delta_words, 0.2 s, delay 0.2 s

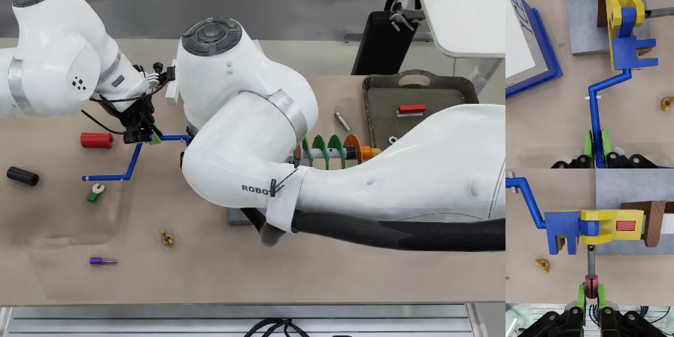R -44 674 370, 0 100 0, 100 0 4, 15. L -184 698 486, 27 96 2, 4 1 -100, 10. Camera 858, 1 86 51, 100 -2 0

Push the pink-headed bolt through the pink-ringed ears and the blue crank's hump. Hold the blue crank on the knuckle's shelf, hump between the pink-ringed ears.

R away 7 tipaway 0 close 14 L tipaway 0 close 10
